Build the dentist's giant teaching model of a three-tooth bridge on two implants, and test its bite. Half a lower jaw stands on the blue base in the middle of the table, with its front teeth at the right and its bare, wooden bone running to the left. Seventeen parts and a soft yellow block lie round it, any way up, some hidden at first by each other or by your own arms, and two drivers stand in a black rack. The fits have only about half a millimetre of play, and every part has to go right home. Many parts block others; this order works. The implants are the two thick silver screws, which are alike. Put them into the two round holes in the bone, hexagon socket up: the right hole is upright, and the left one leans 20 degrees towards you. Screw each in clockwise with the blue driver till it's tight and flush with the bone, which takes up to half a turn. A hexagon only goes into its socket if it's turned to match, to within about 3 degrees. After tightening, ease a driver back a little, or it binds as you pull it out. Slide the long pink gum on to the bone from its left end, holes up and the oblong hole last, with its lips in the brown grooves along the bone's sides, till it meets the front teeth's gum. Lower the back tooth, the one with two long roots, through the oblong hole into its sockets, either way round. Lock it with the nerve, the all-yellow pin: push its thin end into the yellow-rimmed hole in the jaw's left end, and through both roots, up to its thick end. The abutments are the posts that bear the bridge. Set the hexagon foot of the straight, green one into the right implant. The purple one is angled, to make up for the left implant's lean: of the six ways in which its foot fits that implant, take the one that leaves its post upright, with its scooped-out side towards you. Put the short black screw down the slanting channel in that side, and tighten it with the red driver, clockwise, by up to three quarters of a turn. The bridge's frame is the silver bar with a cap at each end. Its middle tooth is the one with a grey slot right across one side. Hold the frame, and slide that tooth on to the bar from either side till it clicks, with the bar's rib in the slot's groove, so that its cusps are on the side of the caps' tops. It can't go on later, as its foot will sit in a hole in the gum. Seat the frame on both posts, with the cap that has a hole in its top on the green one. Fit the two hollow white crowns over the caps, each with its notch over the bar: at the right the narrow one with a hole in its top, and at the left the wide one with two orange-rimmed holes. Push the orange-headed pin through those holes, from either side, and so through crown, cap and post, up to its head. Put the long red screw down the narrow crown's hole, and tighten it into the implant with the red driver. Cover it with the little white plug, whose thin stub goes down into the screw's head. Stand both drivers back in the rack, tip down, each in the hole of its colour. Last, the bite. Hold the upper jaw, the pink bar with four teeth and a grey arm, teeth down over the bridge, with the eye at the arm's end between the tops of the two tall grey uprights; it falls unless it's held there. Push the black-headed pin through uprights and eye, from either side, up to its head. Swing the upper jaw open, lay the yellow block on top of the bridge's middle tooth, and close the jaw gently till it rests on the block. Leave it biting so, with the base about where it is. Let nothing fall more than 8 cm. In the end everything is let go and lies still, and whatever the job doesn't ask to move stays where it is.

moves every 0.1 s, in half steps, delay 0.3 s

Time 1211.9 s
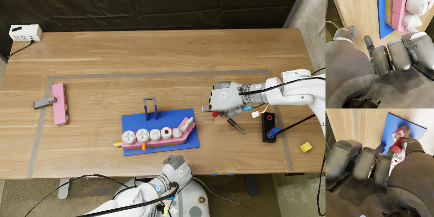C565 R543707339504597524593505462017e614666268 L513748299486591540572481567020e402698231

R393500482506440498490e449380591
R399508483506436498490e427392590
R421518486504444498490e426428572
R441528489504452496490e429454556
R466536492502472496490e458476530
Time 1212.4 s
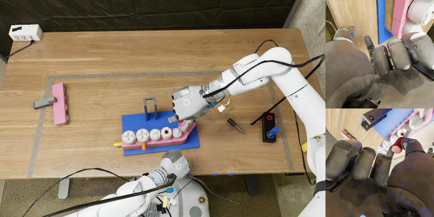C565 R515706334489596525599510506017e602655287 L513751303487592538571481568020e403698233

R488536495500492498490
R504526502
R504510500
hold
hold
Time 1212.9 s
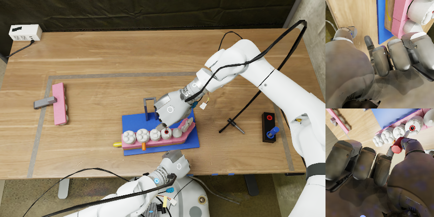C565 R505713332484596524595509530017e592647297 L513751303488592538571481568020e403698233

hold
R502506502
R500512502
R500514500500500498490
R500512498498500496490e498474506
R500508498e498472506
